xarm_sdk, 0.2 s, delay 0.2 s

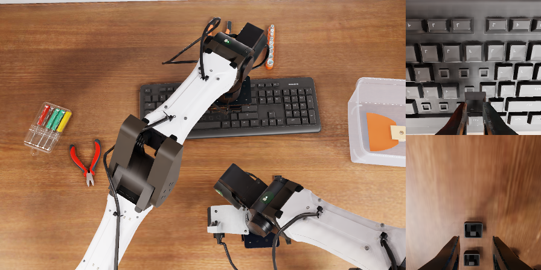R 154 -82 35, 3 2 -100, 100 1 3, 27. L 426 -36 50, 8 -2 -100, 1 -100 2, 14. Camera 27 35 897, 36 -2 -93, -3 -100 1
right.set_servo_cartesian([153.9, -82.1, 35.3, 178.5, -1.1, 90.8])
right.set_gripper_position(245)
left.set_servo_cartesian([426.0, -36.3, 50.3, 178.8, -4.5, 0.9])
left.set_gripper_position(129)

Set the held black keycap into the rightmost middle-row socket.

right.set_servo_cartesian([153.9, -82.1, 35.3, 178.4, -1.0, 90.7])
right.set_gripper_position(236)
left.set_servo_cartesian([423.4, -32.7, 43.0, 179.8, -3.6, 0.8])
left.set_gripper_position(105)
